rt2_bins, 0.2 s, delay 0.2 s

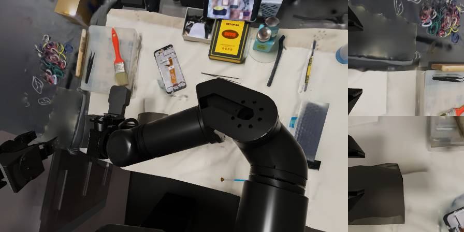R 259 81 57, 0 1 -100, -14 -99 -1, 45. L 243 353 141, 45 -7 -89, -16 -99 0, 83. Camera 303 -205 721, 1 23 -97, 0 -97 -23

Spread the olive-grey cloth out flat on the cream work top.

0 128 128 124 128 128 127 149 128 128 128 128 128 128 54
